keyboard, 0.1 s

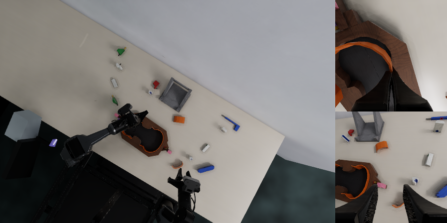R 75 1073 -214, 5 75 66, 89 27 -36, 37. L -180 1223 53, 2 100 5, 81 -5 59, 3. Camera 1314, -1 100 8, 100 1 0

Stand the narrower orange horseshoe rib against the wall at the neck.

L> f1 x3
